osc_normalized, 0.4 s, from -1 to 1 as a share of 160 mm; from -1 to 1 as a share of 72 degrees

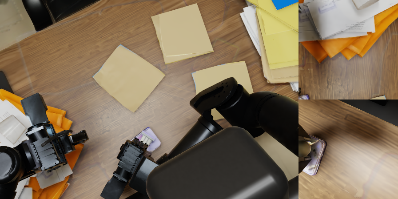R 201 61 31, 9 -15 -99, 86 51 0, 25. L 304 231 148, 5 0 -100, -8 -100 -1, 107. Camera 159 48 1157, 14 -8 -99, -48 -88 0

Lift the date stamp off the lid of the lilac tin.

[0.024, -0.071, 0.246, 0.045, 0.027, -0.017, 0.78, -0.001, -0.006, -0.002, -0.003, 0.001, 0.001, -1.00]
